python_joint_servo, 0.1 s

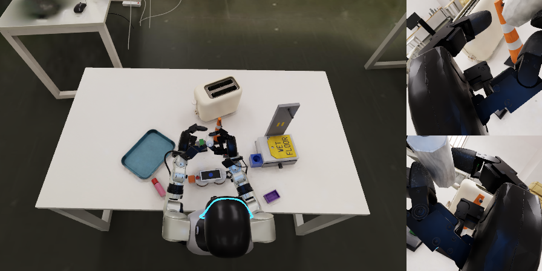R joints -19 -3 17 11 -5 -15 -13, 347 29 199, 22 97 8, 70 -21 68, 28, tips 5 67 131, 3 104 127, -40 45 61. L joints -18 9 -4 -6 4 17 -2, 372 43 174, 25 -96 -11, -89 -18 -43, 51, tips -5 -56 132, -7 -116 135, -41 -42 56. Camera -120 48 1046, 50 1 -87, 1 -100 0
right.servo_j([-0.338, -0.060, 0.298, 0.183, -0.090, -0.260, -0.219])
right.gripper.move(0.028)
right.move_thumb(0.005, 0.067, 0.131)
right.move_index(0.003, 0.104, 0.127)
right.move_middle(-0.040, 0.045, 0.061)
left.servo_j([-0.311, 0.150, -0.066, -0.113, 0.066, 0.290, -0.038])
left.gripper.move(0.051)
left.move_thumb(-0.005, -0.056, 0.132)
left.move_index(-0.007, -0.116, 0.135)
left.move_middle(-0.041, -0.042, 0.056)

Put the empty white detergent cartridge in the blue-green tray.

right.servo_j([-0.356, -0.042, 0.325, 0.086, 0.003, 0.016, -0.110])
right.gripper.move(0.000)
right.move_thumb(0.004, 0.066, 0.131)
left.servo_j([-0.311, 0.151, -0.066, -0.112, 0.066, 0.291, -0.037])
left.gripper.move(0.048)
left.move_index(-0.007, -0.117, 0.135)
